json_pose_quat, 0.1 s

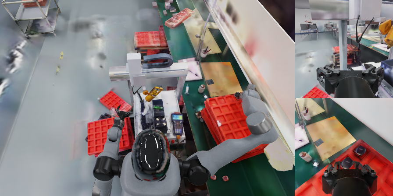R 600 -677 280, 54 -26 -80, -44 -90 0, 44. L 541 215 180, 95 -16 -26, -16 -99 0, 102. Camera -153 1 1407, 53 3 -85, 4 -100 -1
{"right": {"position": [0.600, -0.677, 0.280], "rotation": [0.071, 0.923, -0.215, 0.310], "gripper": 0.044}, "left": {"position": [0.541, 0.215, 0.180], "rotation": [0.048, 0.790, -0.065, 0.607], "gripper": 0.102}}

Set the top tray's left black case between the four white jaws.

{"right": {"position": [0.595, -0.643, 0.305], "rotation": [0.068, 0.924, -0.200, 0.319], "gripper": 0.023}}
